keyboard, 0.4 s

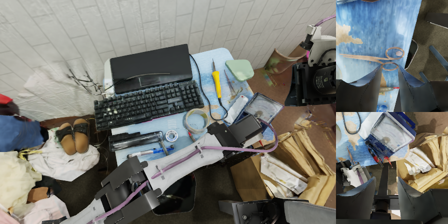R 342 441 227, -3 92 40, 100 -1 8, 35. L 190 673 141, 37 92 16, 41 -1 -91, 27. Camera 697, 0 92 40, 100 0 0

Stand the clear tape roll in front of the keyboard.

L> r1 x27
